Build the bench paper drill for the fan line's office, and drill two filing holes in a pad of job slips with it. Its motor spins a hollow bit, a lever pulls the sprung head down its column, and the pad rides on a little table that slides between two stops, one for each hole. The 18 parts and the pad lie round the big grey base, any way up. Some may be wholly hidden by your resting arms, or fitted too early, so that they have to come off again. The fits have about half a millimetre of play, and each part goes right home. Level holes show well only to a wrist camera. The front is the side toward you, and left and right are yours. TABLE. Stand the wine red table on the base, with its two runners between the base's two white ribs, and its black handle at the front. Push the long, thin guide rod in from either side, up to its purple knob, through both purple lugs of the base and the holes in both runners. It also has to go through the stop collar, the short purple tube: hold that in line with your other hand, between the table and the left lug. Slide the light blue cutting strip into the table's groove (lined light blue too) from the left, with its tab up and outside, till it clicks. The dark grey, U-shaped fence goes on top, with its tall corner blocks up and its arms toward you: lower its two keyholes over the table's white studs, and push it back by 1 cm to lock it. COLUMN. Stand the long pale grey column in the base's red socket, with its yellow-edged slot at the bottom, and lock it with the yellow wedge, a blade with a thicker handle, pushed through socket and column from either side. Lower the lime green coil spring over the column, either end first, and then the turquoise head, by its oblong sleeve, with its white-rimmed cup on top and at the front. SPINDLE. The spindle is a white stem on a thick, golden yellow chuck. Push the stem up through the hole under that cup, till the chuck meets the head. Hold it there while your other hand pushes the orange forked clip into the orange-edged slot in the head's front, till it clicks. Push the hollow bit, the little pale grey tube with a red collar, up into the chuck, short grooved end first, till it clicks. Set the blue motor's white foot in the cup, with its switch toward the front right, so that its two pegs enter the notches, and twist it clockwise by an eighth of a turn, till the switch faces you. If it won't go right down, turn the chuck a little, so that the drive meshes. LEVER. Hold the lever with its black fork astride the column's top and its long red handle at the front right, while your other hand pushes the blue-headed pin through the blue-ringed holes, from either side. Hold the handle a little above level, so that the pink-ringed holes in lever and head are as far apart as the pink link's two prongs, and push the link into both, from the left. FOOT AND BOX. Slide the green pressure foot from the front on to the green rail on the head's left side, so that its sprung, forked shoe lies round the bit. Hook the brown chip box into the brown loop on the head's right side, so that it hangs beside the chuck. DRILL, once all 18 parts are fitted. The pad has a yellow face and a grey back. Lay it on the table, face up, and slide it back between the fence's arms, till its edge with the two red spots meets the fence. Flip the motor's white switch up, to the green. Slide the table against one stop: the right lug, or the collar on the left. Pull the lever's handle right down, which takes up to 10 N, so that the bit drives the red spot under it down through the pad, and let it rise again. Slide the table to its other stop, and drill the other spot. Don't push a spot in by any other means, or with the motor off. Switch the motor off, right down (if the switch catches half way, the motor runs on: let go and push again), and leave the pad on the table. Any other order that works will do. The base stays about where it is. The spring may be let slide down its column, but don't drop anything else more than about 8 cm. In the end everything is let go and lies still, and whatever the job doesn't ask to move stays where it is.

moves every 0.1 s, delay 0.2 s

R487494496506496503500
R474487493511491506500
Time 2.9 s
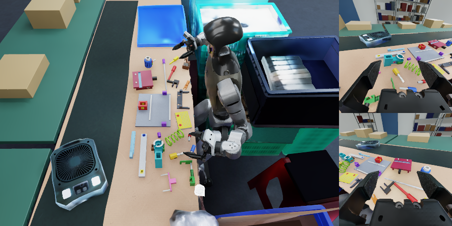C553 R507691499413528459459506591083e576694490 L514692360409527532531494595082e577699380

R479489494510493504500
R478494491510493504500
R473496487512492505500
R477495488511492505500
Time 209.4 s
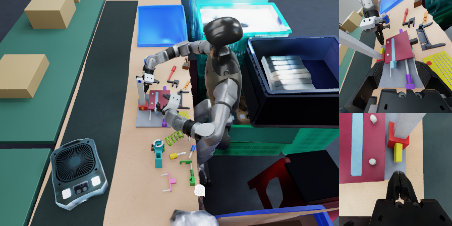C553 R464727457475581448404471501000e518678495 L492709421481557580589544490068e534668355

L501504484489505501500
L500504481487505501500
L500503486491504500500e502500499
L499504485491503500500e502500499
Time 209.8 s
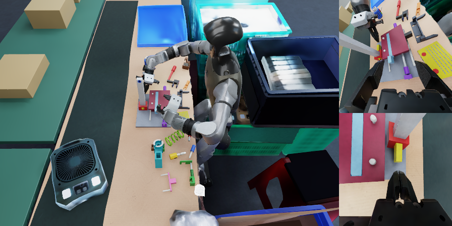C553 R464727457475581448404471501000e518678495 L494709417486566574587543478068e534665355

L498502484490504502500
L498502481487505503500
L497502485491503502500
L498503486491503501500
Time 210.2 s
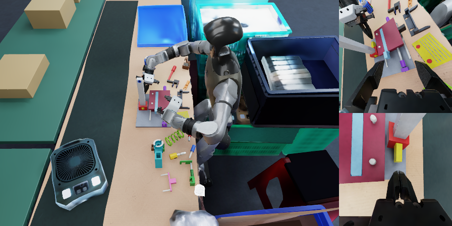C553 R464727457475581448404471501000e518678495 L495711412491574566586540467068e535664354

L499503484490504501500
L500504481487505501500
L499503485491503501500
L499503485491503501500
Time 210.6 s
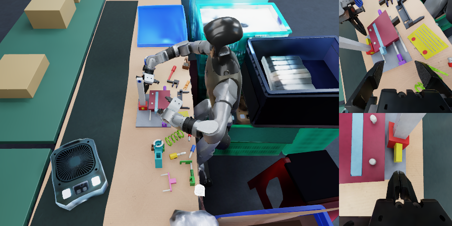C553 R464726457474581448404470501000e518678495 L495711408494581558583537458068e534663354

L499504483489504501500
L499504481487506501500
L500505480486506501500
L500505480486506501500
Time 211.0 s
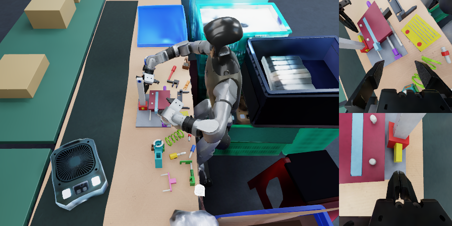C553 R464726457474581448404470501000e518678495 L496713403496588548579532448068e534662354

L500506480487506501500
L500506480487505501500
L500506481487505501500
L500505482488505501500
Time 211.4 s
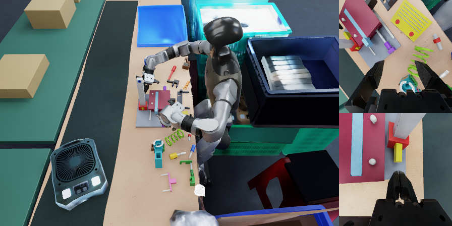C553 R464726457474581448404470501000e518678495 L497715397499594534574523437068e534661355

L499503485491504501500
L499503487492503501500
L499504488492503501500
L499504488492503501500
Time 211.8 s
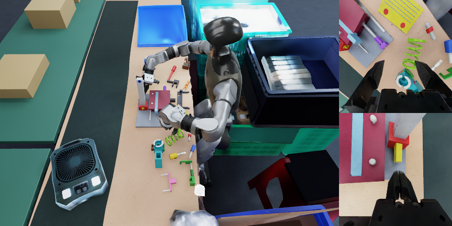C553 R464726457474581448404470501000e518678495 L497716392500597523570516431068e533660355

L499504489493503501500
L499503490493503501500
L499503491494502501500
L499502494496501500500
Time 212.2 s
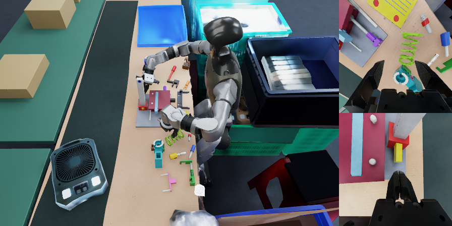C553 R464726457474581448404470501000e518678495 L498717389500599514567511427068e533660355

L499502495497501500500
L499502495496501500500
L498503494496501501500
L498503493496501501500
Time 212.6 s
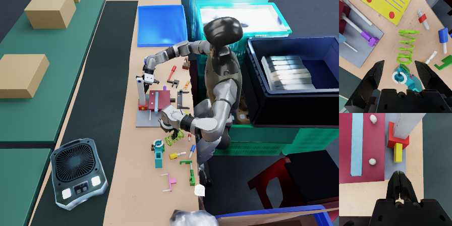C553 R464726457474581448404470501000e518678495 L498718387500599511565508425068e533660355

L499503494496501501500
L499504494496501500500
L500504494496502500500
L499504493496501500500
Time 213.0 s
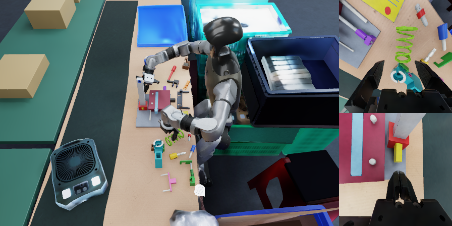C553 R464726457474581448404470501000e518678495 L498719386499600507564506423068e533661355

L499504492496501501500
L499504492496501500500
L500504493496501500500
L500503495
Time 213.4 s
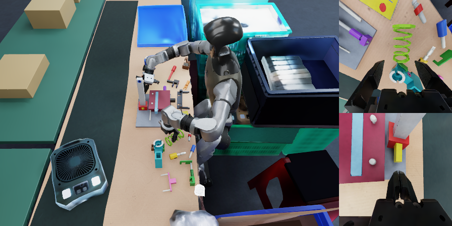C553 R464726457474581448404470501000e518678495 L498720384499600503562503421068e532661355

L499501496
L499501497
L499501498
L499501498
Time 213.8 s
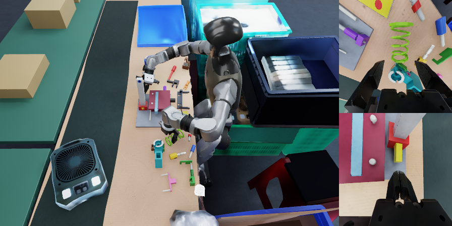C553 R464726457474581448404470501000e518678495 L498721384499600501561501420068e532661355

L499501498
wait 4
L500506500
L500512499
L499516498
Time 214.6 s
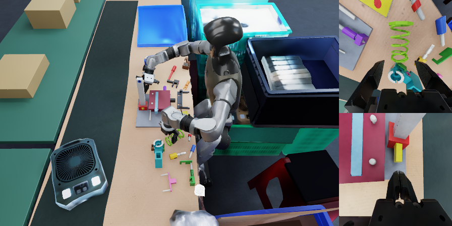C553 R464726457474581448404470501000e518678495 L498722383500600500561500421068e532662355

L498512498
L498511499
L499511500
L499509500
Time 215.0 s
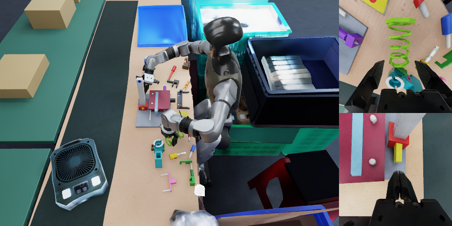C553 R464726457474581448404470501000e518678495 L498726383500600500561500421068e531664356

L499508500
L499509500
L500510500
L500506499
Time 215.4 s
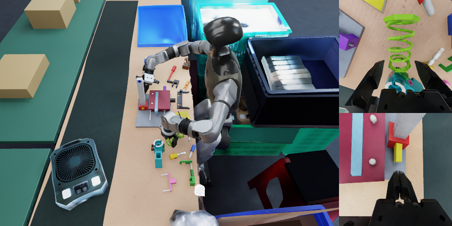C553 R464726457474581448404470501000e518678495 L498730383500600500561500421068e531665356

L499502500
hold
hold
L500500500500500500460
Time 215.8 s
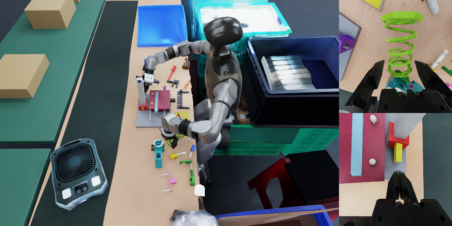C553 R464726457474581448404470501000e518678495 L498732383500600500561500421068e531666356

L500500500500500500460
L500500500500500500460
L499500500500500500460
L500500500500500500460
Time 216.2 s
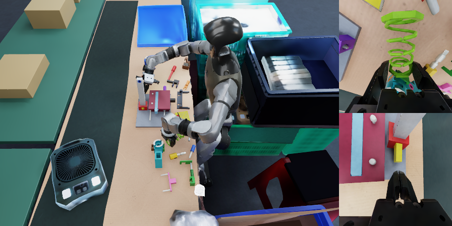C553 R464726457474581448404470501000e518678495 L498732383500600500561500421046e531666356

L500500500500499500460
L500494500
L499488499
L500486501
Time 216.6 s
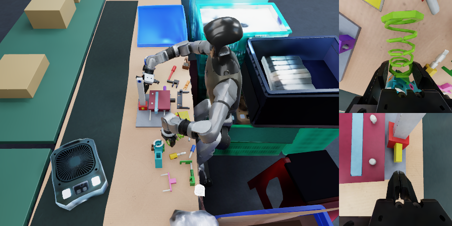C553 R464726457474581448404470501000e518678495 L498732383500600500561500421046e531666356

L501484503
L501483503
L501484503
L501490503
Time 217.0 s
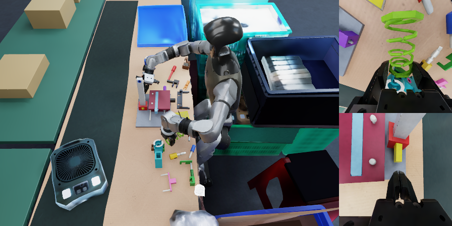C553 R464726457474581448404470501000e518678495 L497727382499600499562500422046e531664356

L501495503
L500497502
L500498502
L500498502
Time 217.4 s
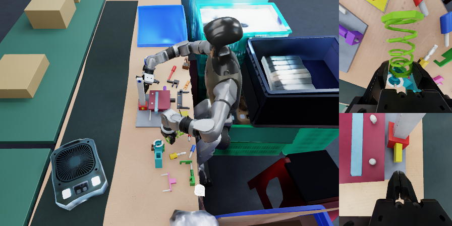C553 R464726457474581448404470501000e518678495 L498725382499600499562500422046e532663356

L500498502
L500498502
hold
hold
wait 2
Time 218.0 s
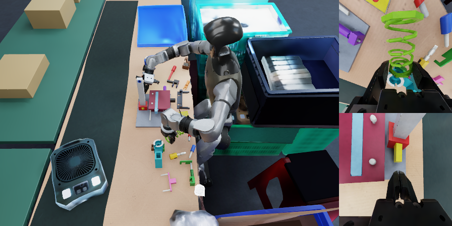C553 R464726457474581448404470501000e519678495 L498724383499600500562500422046e532662356

R501495501499500501500 L499495502502499500490
R501489502499500503500 L497491505504498500490
R502484500499500503500 L496488507506497499490
R503483499499500503500 L496487508506496499490
R503483499498500503500 L496487507506496499490
R503485499498500503500 L496488506505496499490
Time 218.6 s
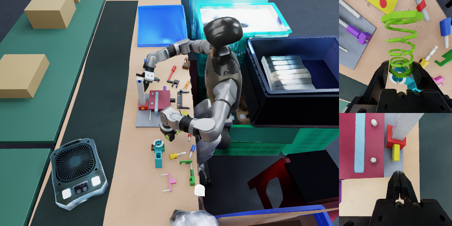C553 R464722458472581448406467501000e520676497 L497720385500600506564504423046e532661356

R502485499498500504514 L495490506505496499490
R502484498499500504508 L495490506506496499490
R502483498499501504500 L495490506506496499490
R502483498498501504500 L496490507506496499490
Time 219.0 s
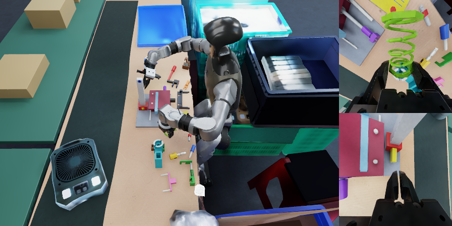C553 R464716459468579447407463501009e522674500 L495716387500599512568508427046e531660356

R501483498498501504500 L495490507506496499490
R501483498498500505500 L495490507506496499490
R501485498499500504500 L495491506505496499490
R501484498499500504515 L495491507505496499490
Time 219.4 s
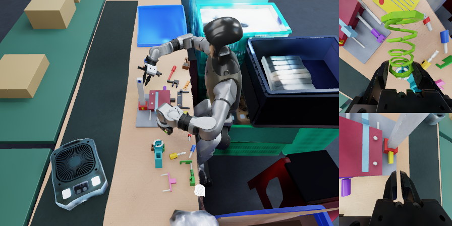C553 R465710458463576447409458502007e523672502 L494713389501598518571512430046e531660356

R501484498499501504515 L495491507505496499490
R500482498498501505509 L495491507506496499490
R500482498498501506500 L495491508506496499490
R500483498498500505500 L494491508506496499490
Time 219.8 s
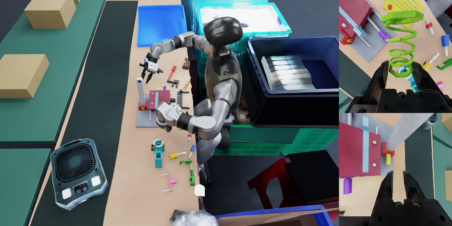C553 R465705458459574447412453502021e524670504 L493710392502597524574515434046e531659356

R500483499499500505500 L494491508506496499490e496494502
R500484499499501505500 L495491507506496499490e497493502
R500482498499501505517 L497493506506496498490
R500482498498501505517 L498495505506496497490
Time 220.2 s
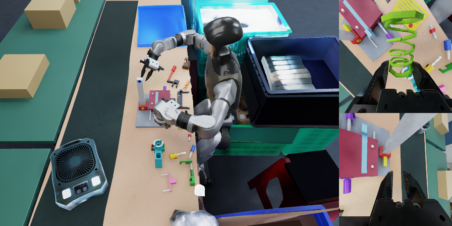C553 R465699458455571446415448503021e526668505 L491706395500595530576519438046e530658356

R500482498498501505509e503501501 L495493506506496499490
R499481498499501506500e502501501 L495492507506496499490
R499482499499501506500 L494491508506496499490
R499483500500501506500 L493490508506496499490
